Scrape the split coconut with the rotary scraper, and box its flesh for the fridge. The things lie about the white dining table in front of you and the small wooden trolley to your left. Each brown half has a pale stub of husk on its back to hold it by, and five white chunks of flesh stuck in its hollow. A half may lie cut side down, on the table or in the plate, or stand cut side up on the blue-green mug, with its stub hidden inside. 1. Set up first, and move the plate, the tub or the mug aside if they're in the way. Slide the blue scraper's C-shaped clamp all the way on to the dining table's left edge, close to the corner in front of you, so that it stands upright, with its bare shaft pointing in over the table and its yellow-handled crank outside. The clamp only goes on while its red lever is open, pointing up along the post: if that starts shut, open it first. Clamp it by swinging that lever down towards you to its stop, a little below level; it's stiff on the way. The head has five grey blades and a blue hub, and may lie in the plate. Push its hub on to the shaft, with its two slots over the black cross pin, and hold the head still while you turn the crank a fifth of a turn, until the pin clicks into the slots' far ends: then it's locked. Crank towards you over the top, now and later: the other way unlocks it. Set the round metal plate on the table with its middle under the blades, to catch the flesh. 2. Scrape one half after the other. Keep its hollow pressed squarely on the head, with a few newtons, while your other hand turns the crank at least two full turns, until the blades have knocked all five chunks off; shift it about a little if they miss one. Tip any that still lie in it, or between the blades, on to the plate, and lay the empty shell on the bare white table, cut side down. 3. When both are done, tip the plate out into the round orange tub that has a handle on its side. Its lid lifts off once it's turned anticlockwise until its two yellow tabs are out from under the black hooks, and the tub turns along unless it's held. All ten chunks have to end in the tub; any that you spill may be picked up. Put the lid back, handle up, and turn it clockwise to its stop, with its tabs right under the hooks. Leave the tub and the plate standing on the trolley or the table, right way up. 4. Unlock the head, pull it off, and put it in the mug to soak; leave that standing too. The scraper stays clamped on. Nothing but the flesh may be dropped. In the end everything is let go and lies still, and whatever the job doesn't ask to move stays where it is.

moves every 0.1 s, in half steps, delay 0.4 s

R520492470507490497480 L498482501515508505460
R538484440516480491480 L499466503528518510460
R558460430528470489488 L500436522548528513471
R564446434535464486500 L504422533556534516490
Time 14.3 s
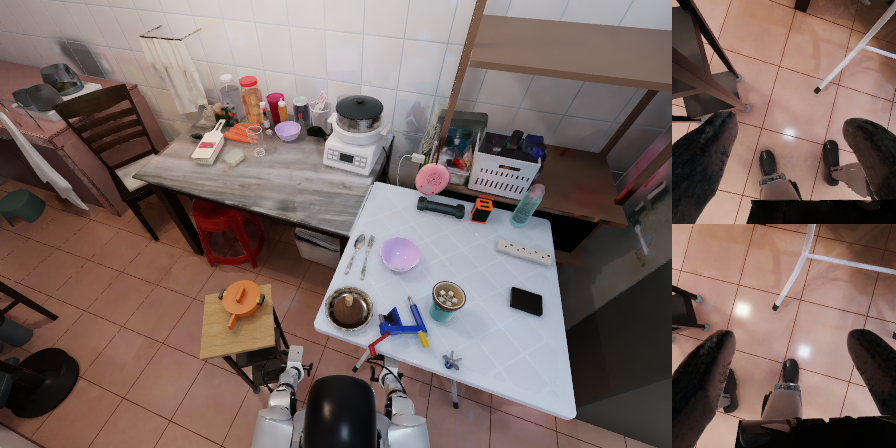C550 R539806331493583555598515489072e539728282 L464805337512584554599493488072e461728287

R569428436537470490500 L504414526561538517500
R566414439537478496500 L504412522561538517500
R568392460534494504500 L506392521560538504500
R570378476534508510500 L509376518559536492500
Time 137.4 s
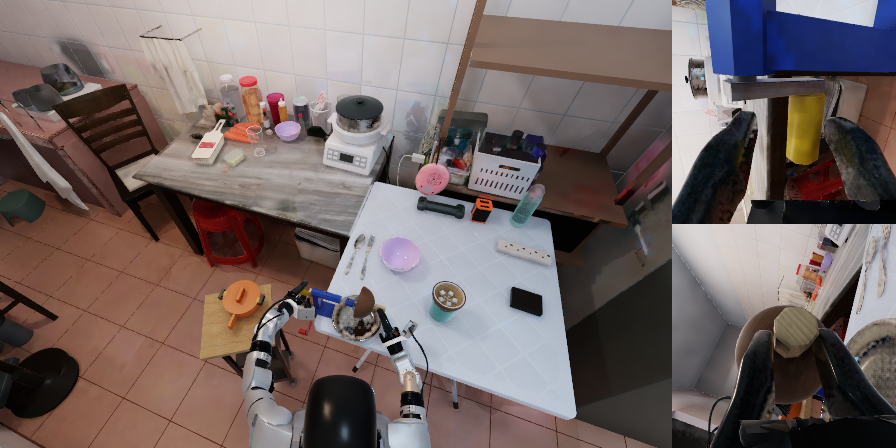C550 R531729356465476590512595530025e545730271 L473739380547535581488594467046e446715300

R464506497496490500490 L524478506500500500480
R464506497496488500490 L547460516500500500480
R464506497497488499490 L545460515
R462508496496488500490 L550438523507508495490
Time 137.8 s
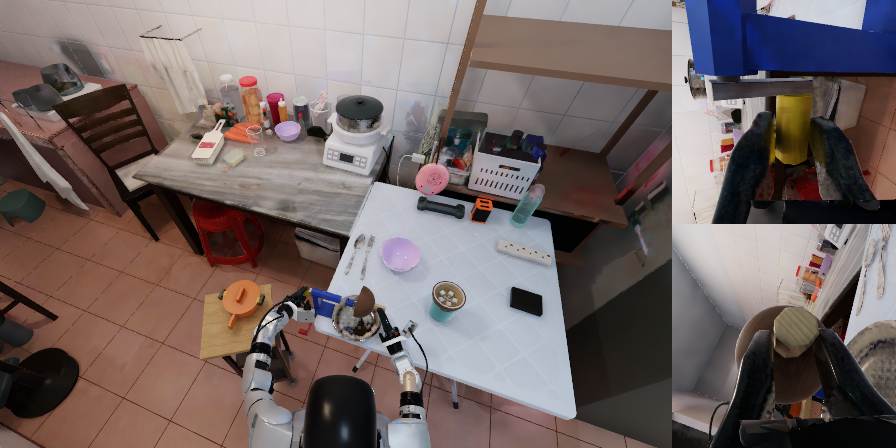C550 R531729356466476591512595530025e545730271 L473741379548535581488594467021e446715299

R464506497496488500490 L558416533510512492490
R468502495498490501490 L558410533513514490490
R467496494501490502490 L558402533516514487490
R468500495501490502490 L555416525511516489490
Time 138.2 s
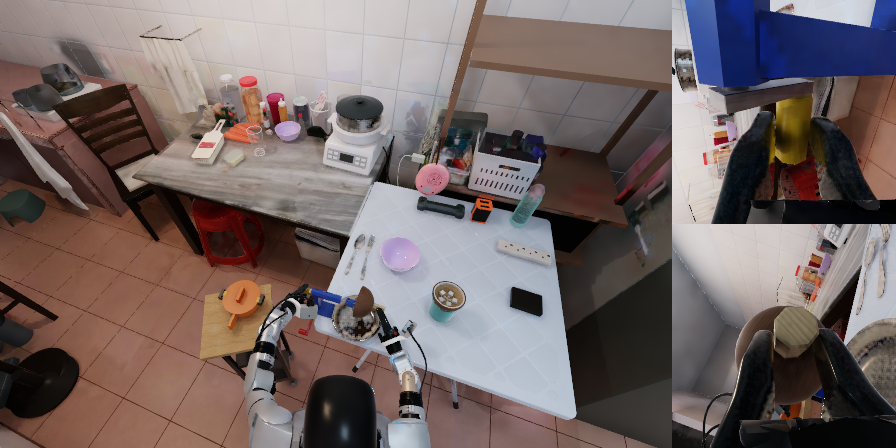C550 R530729357466476591513595529025e545730271 L473741381541541581486591461021e447715300

R471506497496492501490 L544428519508514493490
R471508497496492501490 L542410520513512490490
R471506498496492500490 L535404507518510486490
R471506498496490500490 L530398494522510485490
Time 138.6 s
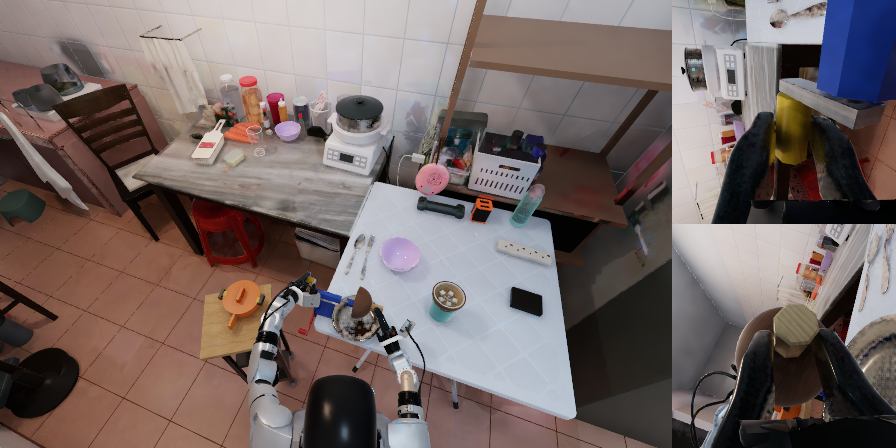C550 R528728357465476590513595530025e544730271 L475732387541541582486591462021e449711305

R471506498496490500490 L523408471526512483490
R471508498494490502490 L515424455526514485490
R471512497494490500490 L513454445523514489490
R474514495492490501490 L513482441519516493490
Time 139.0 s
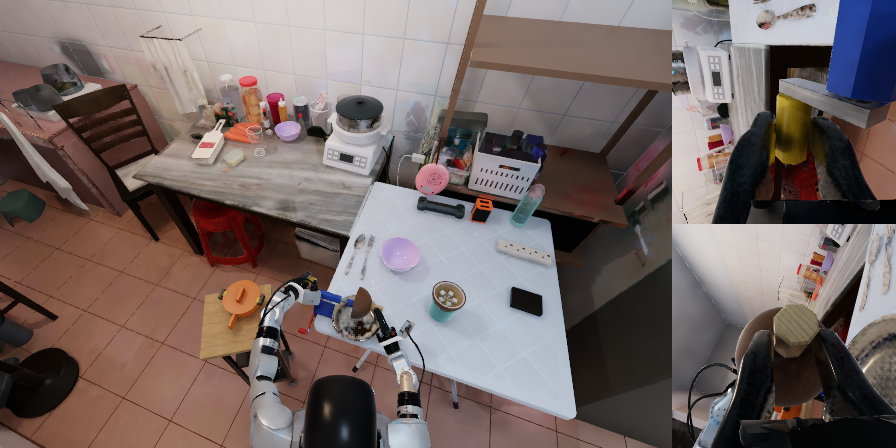C550 R528728356465475590513594531025e544730271 L475732387540548578483588455021e449709306

R472516494492490501490 L514500443513516495490
R472516494492490501490 L512528439506516500490
R478510494496492501490 L506568435494512502490
R480506493498492501490 L503580438489510504490
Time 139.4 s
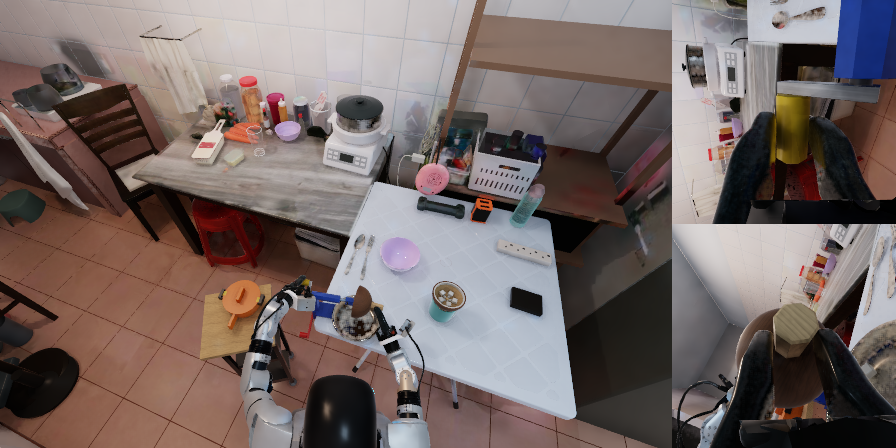C550 R528727357466474590513594532025e544730271 L472727380541538583489592463020e444715299

R481502495499492503490 L504600440481510507490
R483502494499492503490 L504618440477508511490
R483502496499492503490 L510626455471508514490
R483502496498494501490 L516632470465508516490
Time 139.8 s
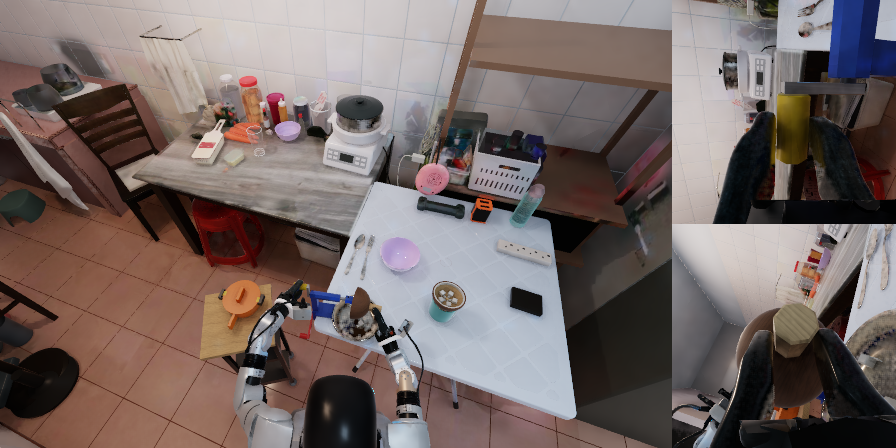C550 R527729357464477591513595529025e544730271 L471722374545522586494597478020e441718291

R483502496498494501490 L524628495459506516490
R483500496500494500490 L532628509457506517490
R483502496498492501490 L537616518455508518490
R483504496498492501490 L543598517457510517490
